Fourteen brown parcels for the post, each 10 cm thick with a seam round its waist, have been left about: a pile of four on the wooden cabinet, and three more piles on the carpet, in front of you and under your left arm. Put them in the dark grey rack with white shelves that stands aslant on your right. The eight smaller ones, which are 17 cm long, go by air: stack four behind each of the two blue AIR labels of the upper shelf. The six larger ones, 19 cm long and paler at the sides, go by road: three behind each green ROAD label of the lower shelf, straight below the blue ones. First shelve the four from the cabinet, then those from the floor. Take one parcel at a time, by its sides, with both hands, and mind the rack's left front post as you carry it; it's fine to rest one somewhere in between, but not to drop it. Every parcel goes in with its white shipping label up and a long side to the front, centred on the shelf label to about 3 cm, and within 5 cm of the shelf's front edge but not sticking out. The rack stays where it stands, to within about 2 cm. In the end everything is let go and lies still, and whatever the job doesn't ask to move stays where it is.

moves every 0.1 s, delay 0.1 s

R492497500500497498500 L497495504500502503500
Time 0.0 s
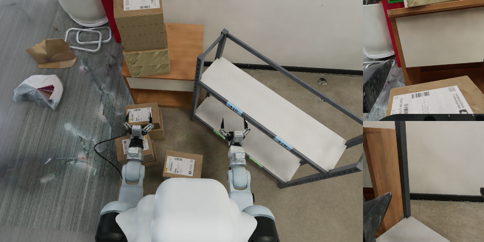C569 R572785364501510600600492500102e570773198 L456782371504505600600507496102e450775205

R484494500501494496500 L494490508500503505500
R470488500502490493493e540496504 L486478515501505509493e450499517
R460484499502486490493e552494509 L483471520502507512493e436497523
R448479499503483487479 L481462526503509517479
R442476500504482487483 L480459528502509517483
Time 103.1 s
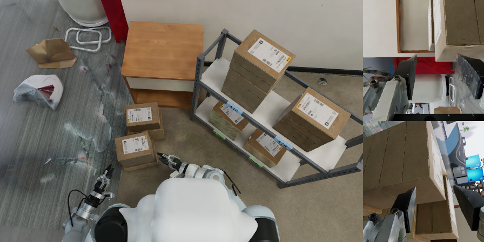C569 R477802318414521545492405529047e594773210 L424801306541507591500600492047e405727180

L500503498
R499498501 L500502499
R499499501 L501502499
R499499501 L501502499
L500501499
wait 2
R498504507 L498505506
R497508513 L497509512
R495515522 L495515523
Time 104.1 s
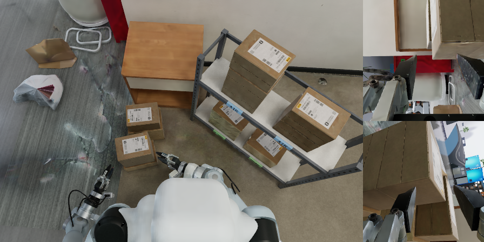C569 R476803320414521546492405529047e594774214 L423803307540507591500600492047e405730181

R493521528 L493519529
R491523529e494510534 L493520531
R490522527e497508535 L495520530
R490520521 L499516526e493519522
R489516517 L502512521e494514518
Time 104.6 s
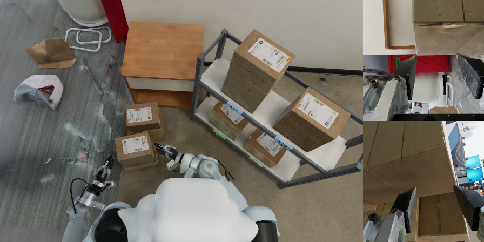C569 R472812334413521546492404528047e591779227 L421813321540507591500600493047e404741190

R488511509 L506509514
R488506504e500501515 L508506510
R488503499e503500513 L510502507
R489502497 L512500504
R490501496 L512498503
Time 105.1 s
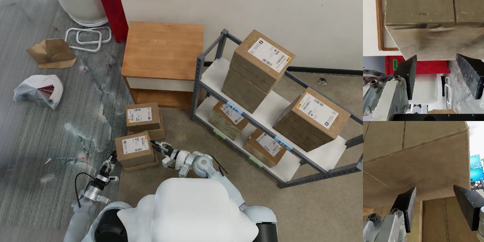C569 R467816338414521546492405529047e588780235 L424817326540507591500600492047e404746195

R490499497 L511497503
R492493496 L510491502
R493487494e508498506 L509485501
R493479493e511497506 L509478501
R493474493 L508474502
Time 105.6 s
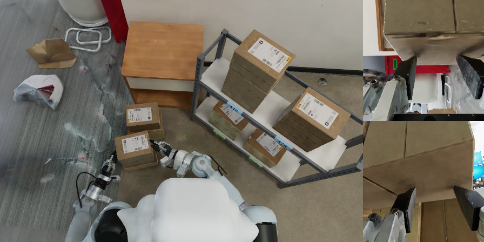C569 R466814338415523547491405529047e589780236 L425814327539508592500600491047e404745193

R493481493 L507481502
R493489494 L508490501
R494495494 L509495501
R494495494 L509495501
R494495494 L509495501
R494495494 L508495501
R494495494 L508495501
R494495494 L509495501
R494495494 L509495501
R494495494 L509495501
R494495494 L509495501
R494495494 L508495501
R494495494 L508495501
R501490494 L515490503501504499500
R508485495500499502500 L522485505501506499500
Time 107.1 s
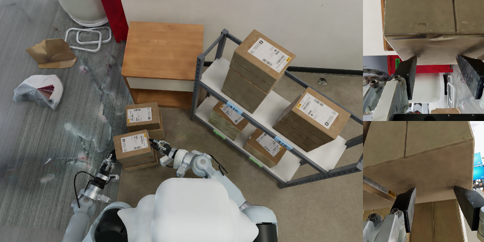C569 R466810338415522547491405529047e591779236 L425810327539508592499600492047e403742192

R520476497501500503500 L534475508501509499500
R528469497500501503500 L541469510501511499500
R537460498 L551460513501513498500
R542455499501501502500 L556455515501514498500
R545452500502502503500 L559451515502515498500
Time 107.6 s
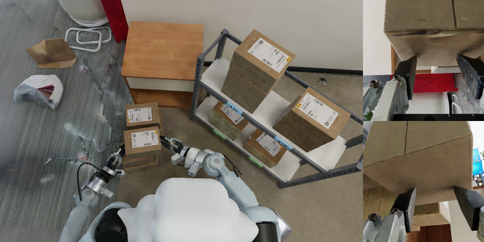C569 R483798339416521550494405530047e603774231 L441799332552509585498600491047e398739195

R544452499501502503500 L559451514502515498500
R544451498501501502500 L559450513502515499500
R543450498501501502500 L559449512502515499500e478494528
R542450498501501502500 L558448510502514498500e477494532
R540450498502501502500 L557448509501514498500
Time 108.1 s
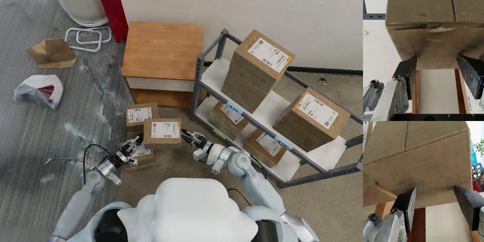C569 R509777341419519555498405531047e621760225 L467777340570508571497600491047e390736205

R539448497502501502500 L556447507501514499500
R538447496 L555445505502513499500
R534448494502500502500 L552446502502512498500
R532450494 L549447500502512499500
R527454491501500501500 L544452498502511499500
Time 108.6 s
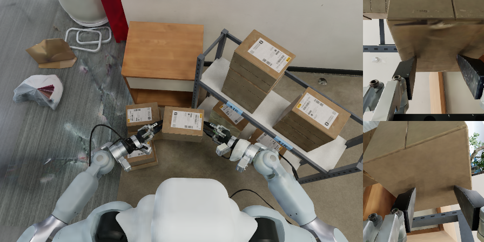C569 R532753342421517559502405530047e636739219 L490753346582507557497600491047e383737223

R524456491 L541454495502510499500
R521459489501499501500 L539457494501509499500
R521457489502500501500 L539455492502509499500
R523455486502501501500 L540453489502509499500
R524452484 L541451488502509499500
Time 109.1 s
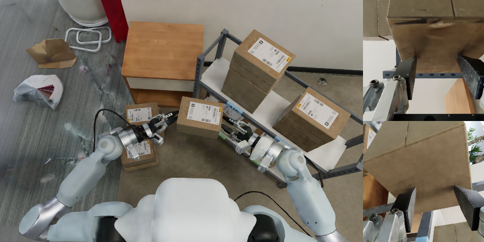C569 R548733340423516562505405531047e638730208 L507733347588507547497600492047e383741242

R525450482502501500500 L543449485502510499500
R527449481503503500500 L545448483502510499500
R529449478503504500500 L547447480502510499500
R530449476502504500500 L548447477502510499500
R532451475502505499500 L549448475502509500500
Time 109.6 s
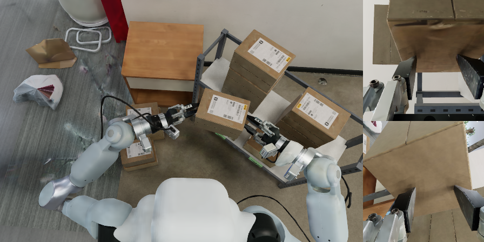C569 R566708331428514568509405530047e631733198 L526709344593506537496600492047e393748268

R534453475502506499500 L551450472502509500500
R539456477502508499500 L555454472502510499500
R542459478501509498500 L558458474502510500500
R545466482501509498500 L562466480501508500500
R547470486501510498500 L565470485502507500500
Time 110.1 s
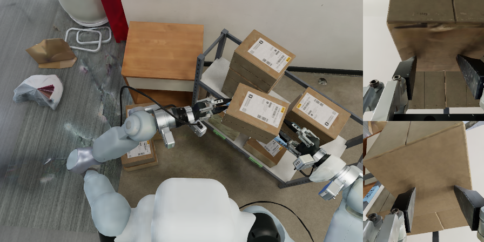C569 R589687320440514578513405527047e626736193 L551687338596506528496600493047e415746300

R550478492500511498500e503491496 L567480490501506501500
R550483497500511498500e504486494 L568484496501505501500
R550491503499511497500 L568493500500504501500
R550494506499511497500 L568496504
R548498509499510498500 L566501506501502501500e539470521
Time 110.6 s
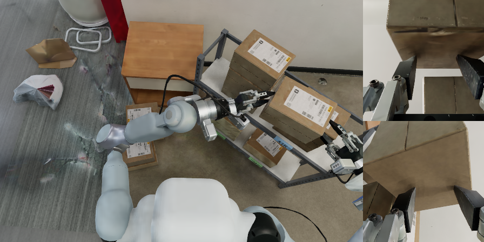C569 R619678317460516590516404524047e627733192 L583678340597506525495600494047e443736319

R547501511499509498500 L564503507e534466519
R538503511499507498500e506485498 L555505506501501501500
R530503510499506499500e505486497 L547506505
R520503508499504499500 L535505501500501501500e517476508
R512501507499502499500 L527503498e508472509
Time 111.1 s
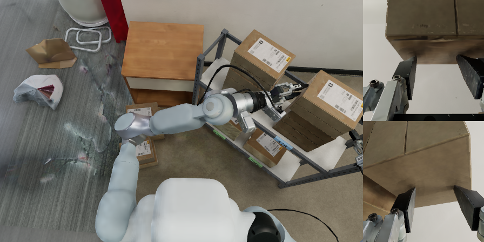C569 R643679321477519596519405523047e629728191 L609679347596506527495600494047e460725325

R502505506 L515506494
R495509504 L508511491
R493510502 L505511488e493492502
R491508501 L504509488e490487503
R492504501501497499500 L502504488
